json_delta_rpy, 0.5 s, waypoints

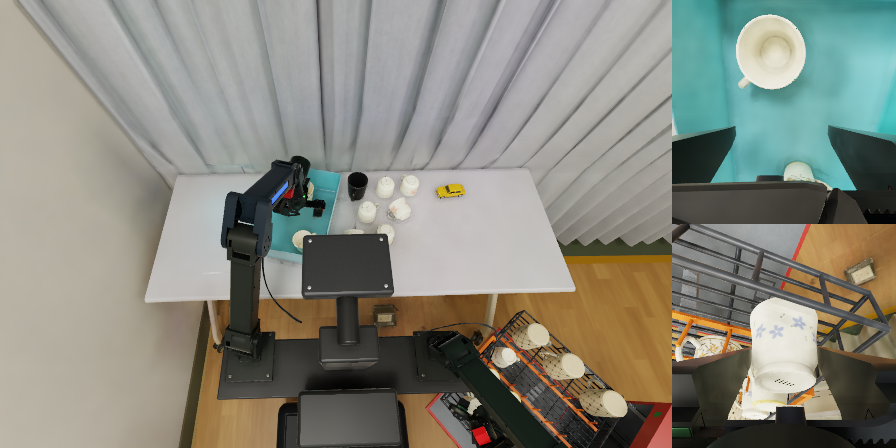R -146 -406 -115, 40 -25 -88, 49 87 -2, 59. L 411 137 108, 0 -5 -100, 16 99 -5, 84. Camera -84 23 993, 47 0 -88, 0 -100 0

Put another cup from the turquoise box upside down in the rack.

{"right": {"position": {"x": 9.3, "y": 3.8, "z": -8.9}, "rotation": {"roll": 0.7, "pitch": -2.1, "yaw": 0.0}, "grip": 0.21}, "left": {"position": {"x": -0.7, "y": 7.4, "z": -3.7}, "rotation": {"roll": 2.9, "pitch": 0.1, "yaw": -1.0}, "grip": 1.00}}
